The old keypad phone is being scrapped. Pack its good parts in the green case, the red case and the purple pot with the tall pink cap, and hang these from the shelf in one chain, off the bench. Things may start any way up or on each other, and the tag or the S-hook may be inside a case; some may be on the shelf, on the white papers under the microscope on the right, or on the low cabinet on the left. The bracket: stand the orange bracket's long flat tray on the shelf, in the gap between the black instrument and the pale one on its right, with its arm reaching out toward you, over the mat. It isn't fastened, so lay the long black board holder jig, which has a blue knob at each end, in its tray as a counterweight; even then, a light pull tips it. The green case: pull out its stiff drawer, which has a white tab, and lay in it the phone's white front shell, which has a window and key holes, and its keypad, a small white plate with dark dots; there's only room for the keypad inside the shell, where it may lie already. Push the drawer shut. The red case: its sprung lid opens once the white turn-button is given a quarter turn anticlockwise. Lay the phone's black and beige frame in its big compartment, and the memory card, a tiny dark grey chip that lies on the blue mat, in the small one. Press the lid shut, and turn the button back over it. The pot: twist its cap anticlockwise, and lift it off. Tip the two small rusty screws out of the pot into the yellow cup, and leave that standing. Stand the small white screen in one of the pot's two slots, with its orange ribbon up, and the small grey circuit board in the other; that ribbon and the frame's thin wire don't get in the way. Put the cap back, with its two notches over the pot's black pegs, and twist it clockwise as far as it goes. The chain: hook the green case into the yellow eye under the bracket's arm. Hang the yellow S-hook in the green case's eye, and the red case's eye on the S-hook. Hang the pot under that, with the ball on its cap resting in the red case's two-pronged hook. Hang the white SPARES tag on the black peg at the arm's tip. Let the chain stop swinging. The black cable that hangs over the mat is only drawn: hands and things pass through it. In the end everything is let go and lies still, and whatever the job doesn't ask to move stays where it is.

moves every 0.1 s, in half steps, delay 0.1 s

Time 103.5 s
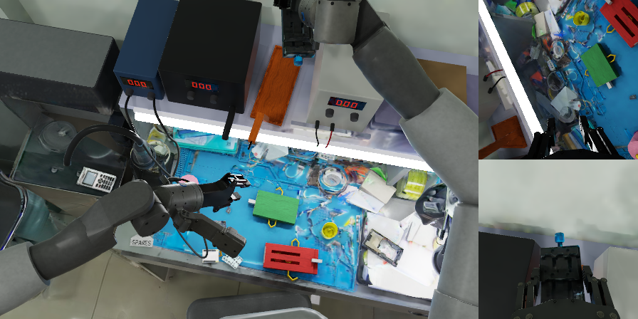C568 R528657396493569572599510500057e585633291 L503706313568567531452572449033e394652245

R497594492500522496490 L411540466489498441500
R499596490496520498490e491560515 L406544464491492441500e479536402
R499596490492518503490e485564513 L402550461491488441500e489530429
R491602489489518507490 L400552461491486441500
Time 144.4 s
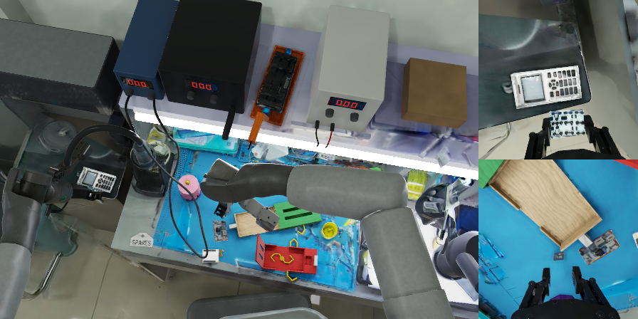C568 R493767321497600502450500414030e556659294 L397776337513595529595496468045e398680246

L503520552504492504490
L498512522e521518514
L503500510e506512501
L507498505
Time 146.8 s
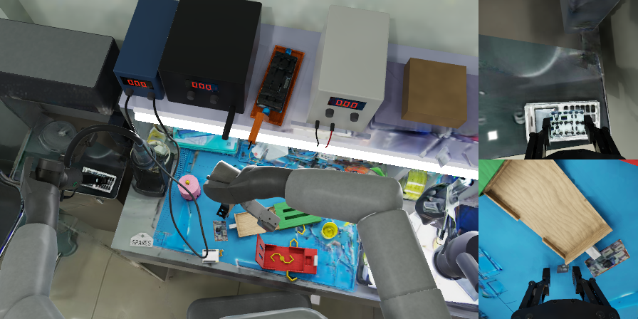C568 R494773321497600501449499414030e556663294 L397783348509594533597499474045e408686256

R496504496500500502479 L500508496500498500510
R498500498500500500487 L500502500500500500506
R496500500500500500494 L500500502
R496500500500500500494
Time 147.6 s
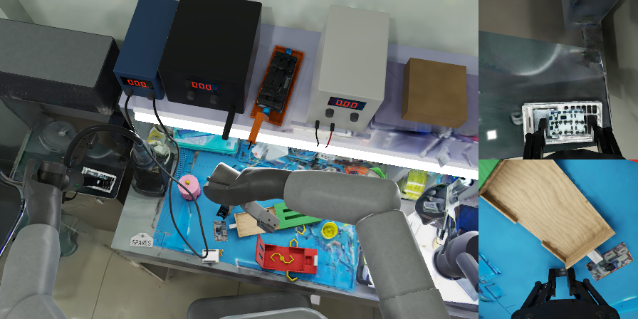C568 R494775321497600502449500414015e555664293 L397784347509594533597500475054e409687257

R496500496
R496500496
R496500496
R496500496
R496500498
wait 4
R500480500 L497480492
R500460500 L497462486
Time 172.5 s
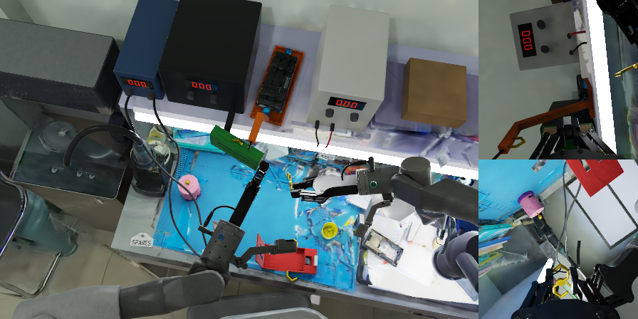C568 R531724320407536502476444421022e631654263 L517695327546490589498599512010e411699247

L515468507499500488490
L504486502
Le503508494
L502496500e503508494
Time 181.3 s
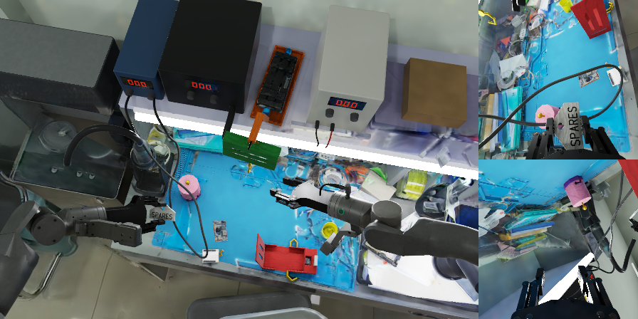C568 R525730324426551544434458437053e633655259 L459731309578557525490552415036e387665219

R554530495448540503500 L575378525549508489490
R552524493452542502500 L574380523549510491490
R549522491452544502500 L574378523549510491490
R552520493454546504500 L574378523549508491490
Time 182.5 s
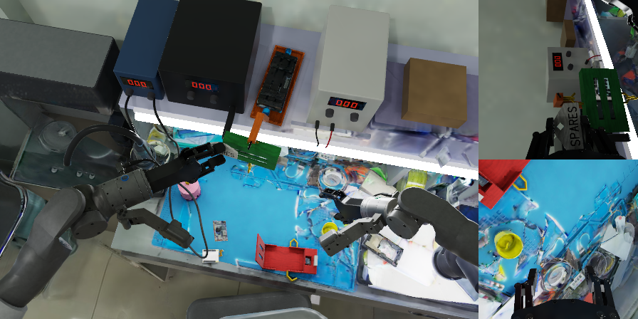C568 R558747316462588530446453569064e638654249 L495672322589511544496599485036e389670227

R552518481472552497500
R556520475470554497500
R560522472469558495500
R561524468469558493500
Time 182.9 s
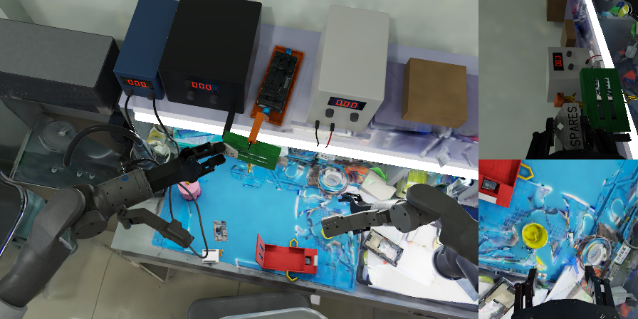C568 R569751312475594522478472593064e639654247 L495672322589510544496599486036e389670227

R561524464469558491500
R565526462471558489500
R563526460471556489500e502512496
R562526456471558487500
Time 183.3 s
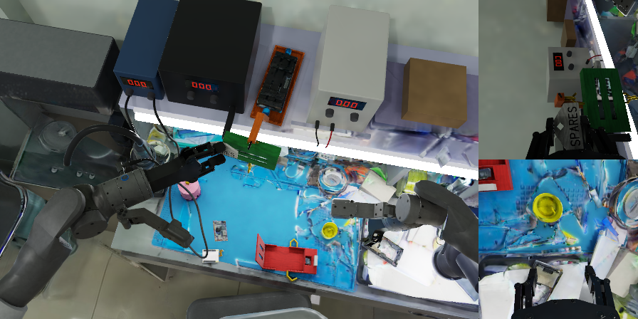C568 R582756304489599508518494598064e639654247 L495672322589510544496599486036e389670227

R564528452468560485500
R554524459475548486500
R543520470481538490500
R523512484489520495500
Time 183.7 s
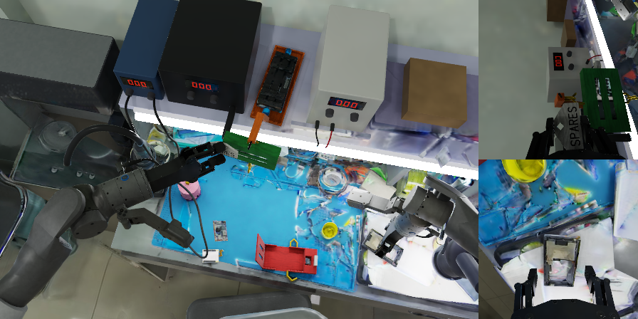C568 R593760295498600490555509583064e638656247 L495672322589510544496599486036e389670227

R508504495
hold
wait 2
R500520498504498498500 L514500495
R502538496507498493500 L525500490
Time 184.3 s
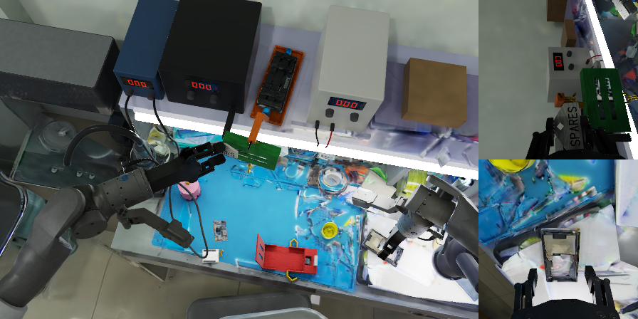C568 R596762295500599489559509580064e638657248 L496672322589510544496599486036e389671227

R497536490504498496500 L539502482
R497528490 L545504482500504500490
R500516498500498500474 L543504482
R500506498500500500474 L535502485
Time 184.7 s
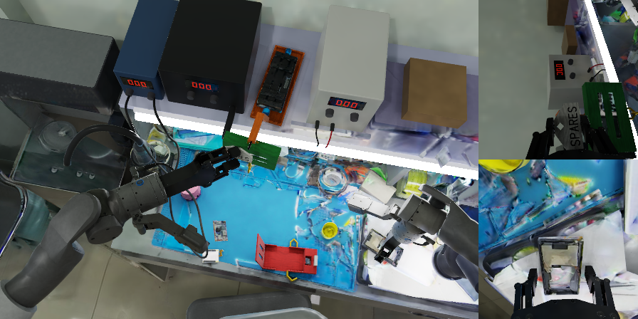C568 R596768294502600491558506581060e638659249 L503672319590510543496599486036e390672230

R498502500500500500483 L519502490
R500500498500500500487 L508502495
R500500498500500500487
R500502498500500500487
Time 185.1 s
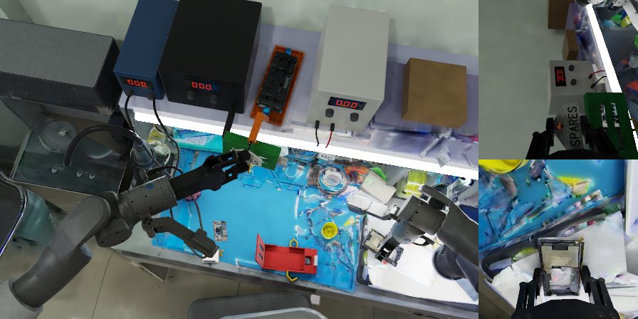C568 R595768294502600492558506581052e638659249 L506672317590510543496599486036e390674232

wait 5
R500480500 L503504508
R500460500 L506506518
R482460506502474500490 L506506522
R467470507502450500490 L506504522
R450478503498440504490 L506504520
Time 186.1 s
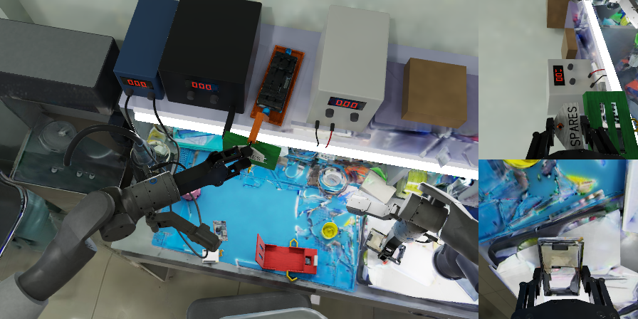C568 R594763293504600492547505588052e638657248 L508673320590510543495599486036e392675234

R448482503499436506490 L504506518
R448486503501436506490 L501504510
R450488501503434506490
R456492498502434504490
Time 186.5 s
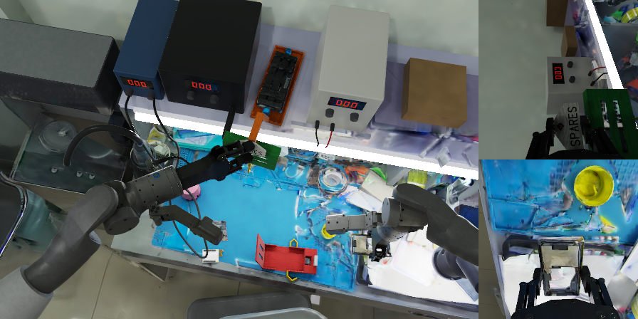C568 R584760294504600494502506600052e636655254 L509674323590510543495599486036e393677236

R457496496504434502490
R459498496506436501490
R461498494506436501490
R461496494508436499490
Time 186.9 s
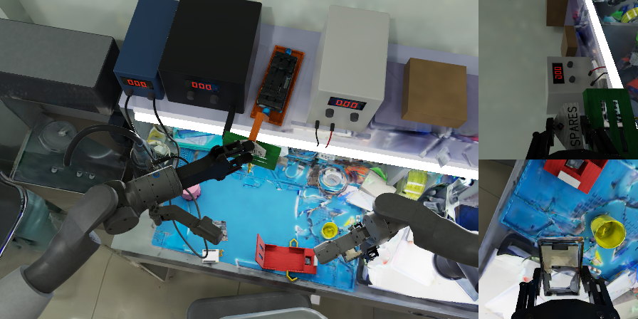C568 R575759293504600499455502589052e633653259 L508674323590510543495599486036e393677237

R459492494508434499490
R455492494506436501490
R455490496506440501490
R453492494506438501490
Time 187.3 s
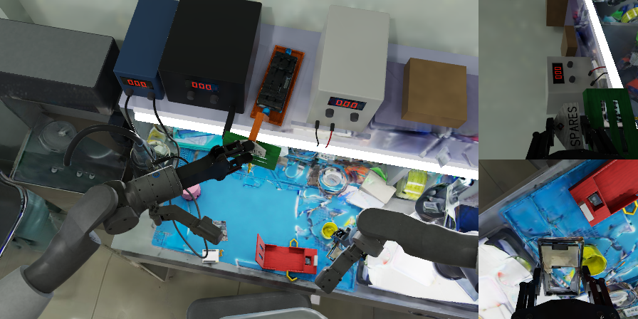C568 R567758292503600507419498559052e630652264 L508674323590510543495599486036e393677237

R453494494506436503490
R457498494504436504490
R459500494506436503490
R459498496506436501490
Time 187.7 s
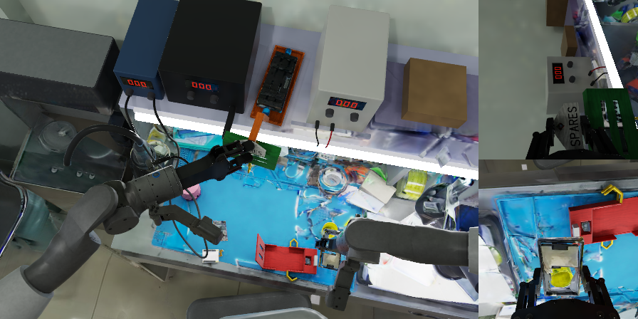C568 R558757291496599511401494515052e627650268 L508674323590510543495599486036e393677237

R461496494506436499490
R460492498508438499490e484506520
R459490496506440497490e484508520
R453494492504438498490
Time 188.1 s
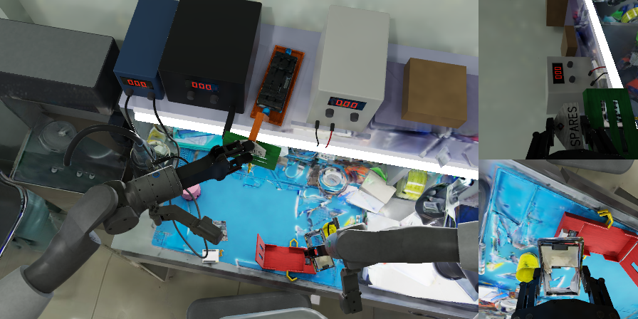C568 R550756290491599513405495468052e623649273 L508674323590510543495599486036e393677237

R451494492502436496490
R453502492501436494490
R453508496501436494490
R457518494501434492490
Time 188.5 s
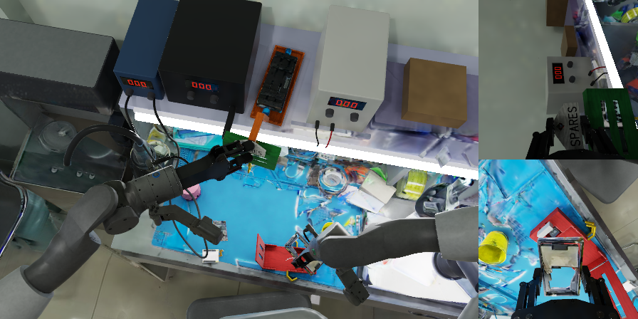C568 R540756288489599509430498428052e615649280 L508674323590510543495599486036e393677237

R461524496501434492490
R465532495503436490490e441518536
R468536499505438489490e437518534
R474538496501454494490
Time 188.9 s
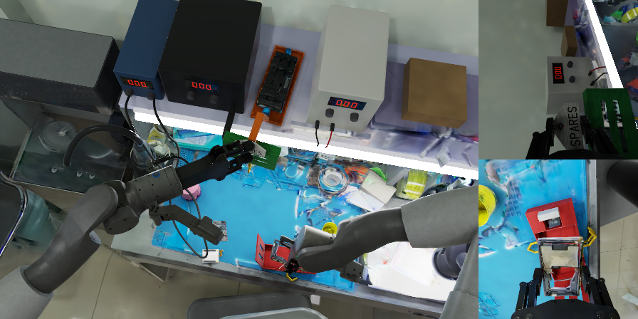C568 R532762288492599506472504404052e603650288 L508674323590510543495599486036e393677237

R486538501502470496490
R496524500502486496490
R500508498
hold
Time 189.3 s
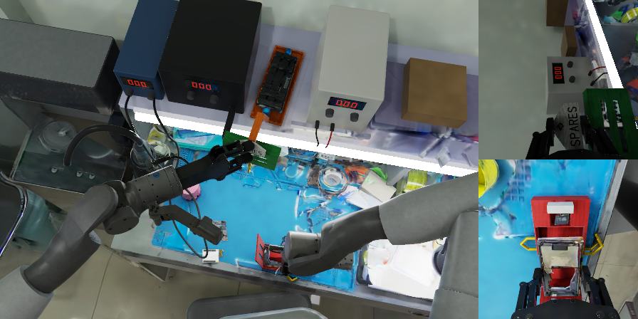C568 R529767288493600506491505401052e596653291 L508674323590510543495599486036e393677237

hold
hold
R500512502504504500490 L500500500500500500518
R500524502510506501490 L500500500500500500518
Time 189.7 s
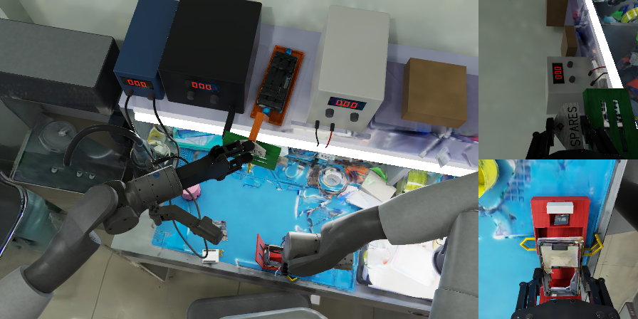C568 R529768288494600507490506401052e595653291 L508674323590510543495599486038e393677236

R500530496 L483498492500500500514
R501530492 L466496483
R501522492496500500514 L460510476499508510500
R500500500500500500508 L500500500500500500500
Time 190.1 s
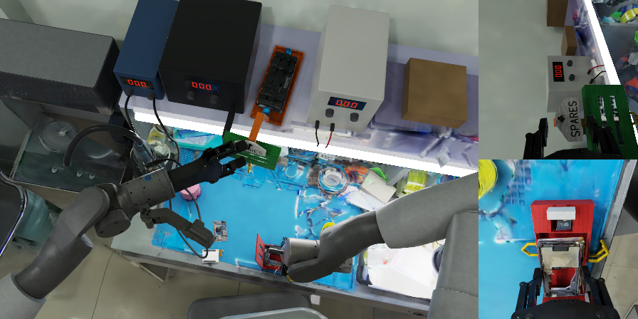C568 R529771289493599511489510401053e595656291 L504674320590511541494599486053e391675233

R500500500 L500500500500500500500
R494498505 L502506482498506502500
R498502502 L493506495
hold
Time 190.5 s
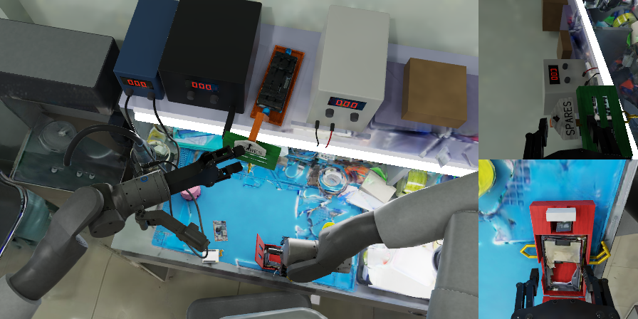C568 R529771289494599511489511401060e595656292 L504674319591513540493599485053e390673232

hold
L487508491499506508500
L474514482499510514500
L472546474499520532500
L480578460496532549500
